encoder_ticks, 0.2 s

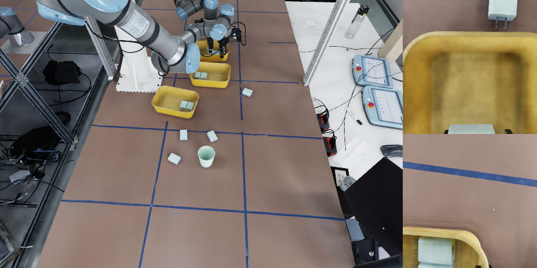R joints 28 -17 46 -72 112 62, 484 160 54, -2 10 -99, 16 -98 -11, 8. L joints -32 -114 -101 -98 -112 105, 405 226 55, 0 0 -100, -13 99 0, 62. Camera 440 -1126 1017, -4 57 -82, 100 6 -1
2364,1856,2570,1225,3321,2752,8,1684,751,905,938,769,3243,62

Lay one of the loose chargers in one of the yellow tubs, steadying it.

2364,1856,2570,1225,3321,2752,0,1693,749,944,899,775,3237,44
